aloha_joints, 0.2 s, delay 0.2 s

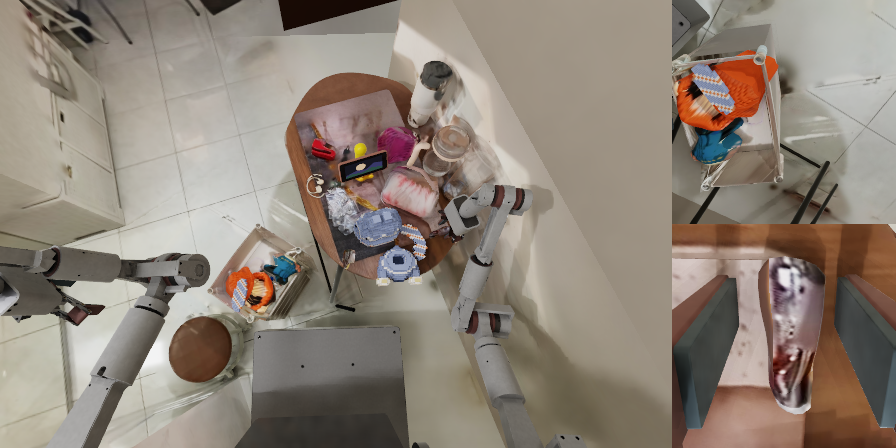R joints 140 -85 -84 -84 -7 132 61, 520 -377 15, 2 -6 -100, -96 -29 0, 38. L joints -157 -102 70 -116 94 157 -47, 335 471 286, -1 0 -100, 66 75 0, 78. Camera 284 -37 958, 27 -1 -96, -3 -100 0
[-2.737, -1.772, 1.226, -2.028, 1.647, 2.743, -0.814, 1.00, 2.449, -1.488, -1.469, -1.464, -0.114, 2.310, 1.066, 0.48]

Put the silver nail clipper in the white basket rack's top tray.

[-2.737, -1.772, 1.226, -2.028, 1.647, 2.743, -0.814, 1.00, 2.452, -1.488, -1.470, -1.466, -0.114, 2.313, 1.068, 0.00]
